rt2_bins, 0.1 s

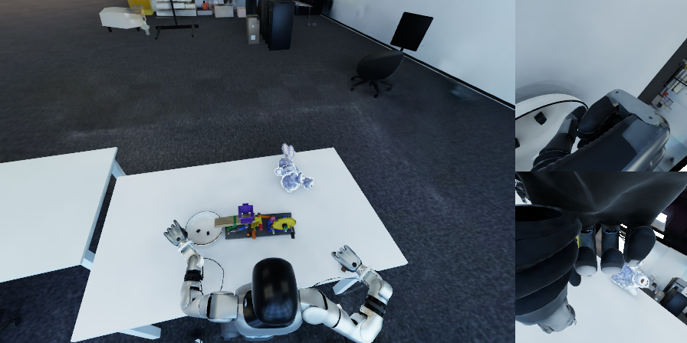R 196 -327 82, 47 -2 -88, -58 -76 -29, 26, tips 6 -77 135, 6 -116 133, 13 -77 86, 27 -80 86, 39 -82 70. L 357 384 79, 76 14 -63, 42 63 65, 33, tips 7 70 135, 3 116 134, 10 78 86, 25 81 82, 38 84 71. Camera -129 50 1011, 66 -4 -75, -4 -100 2

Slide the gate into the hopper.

0 123 125 121 120 133 128 166 128 128 128 128 128 128 128 128 128 128 128 128 128 128 128 128 128 128 128 128 128 142 128 128 128 128 128 128 128 128 128 128 128 128 128 128 128
